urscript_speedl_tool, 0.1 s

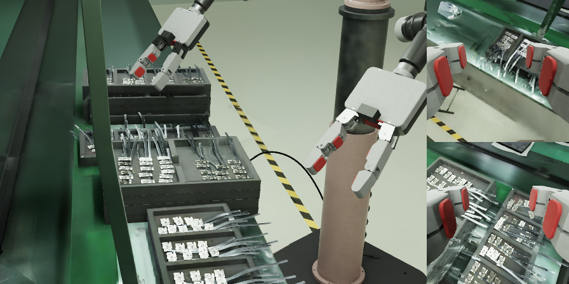R -212 611 1781, -57 68 -46, -63 0 78, 106. L 249 589 1089, -57 66 -48, -65 -1 76, 105. Base. Camera 890, 0 42 91, 100 0 0

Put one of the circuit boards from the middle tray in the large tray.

speedl(in_tool([0.000, 0.000, 0.000, 0.00, 0.00, 0.00]), a=5) # right
rq_move(0) # right
speedl(in_tool([0.000, 0.000, 0.000, 0.00, 0.00, 0.00]), a=5) # left
rq_move(1) # left
set_base([0.049, 0.007, 0.08])
